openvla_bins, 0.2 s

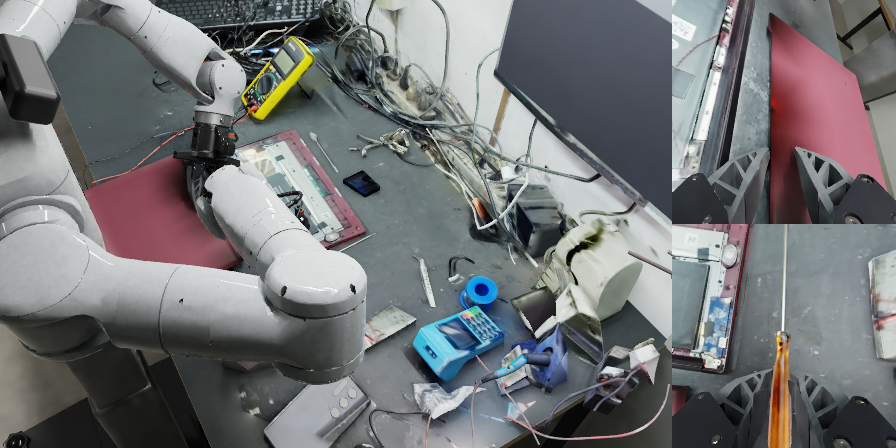R -91 96 1114, 22 50 84, 56 64 -53, 18. L -277 -44 1308, -14 99 6, -73 -6 -69, 22. Camera 1001, 0 -63 -77

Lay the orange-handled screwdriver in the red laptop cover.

128 128 128 128 128 128 0 130 126 127 128 128 128 73
